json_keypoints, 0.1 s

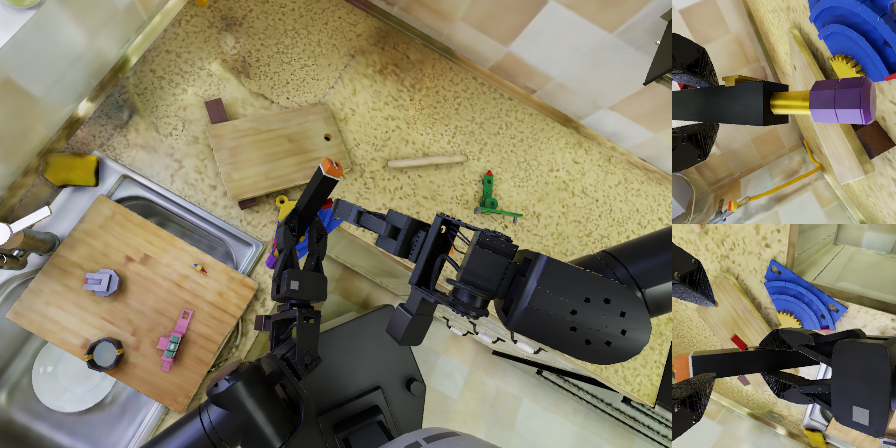R 454 -68 243, 59 26 -77, 38 75 54, 67. L 484 1 179, 89 -40 -20, 45 78 44, 32. Camera 363 79 799, 13 -20 -97, -36 -92 14
{"right": {"points": [383.4, -99.3, 335.5, 437.3, -100.8, 219.8, 470.1, -35.8, 266.7]}, "left": {"points": [376.8, 48.7, 202.6, 495.8, 21.1, 189.9, 472.6, -19.5, 167.2]}}

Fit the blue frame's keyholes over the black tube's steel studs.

{"right": {"points": [388.0, -95.7, 329.7, 435.2, -98.2, 211.0, 472.2, -32.9, 256.9]}, "left": {"points": [392.2, 62.8, 213.9, 499.2, 16.7, 183.7, 488.7, 1.1, 176.8]}}
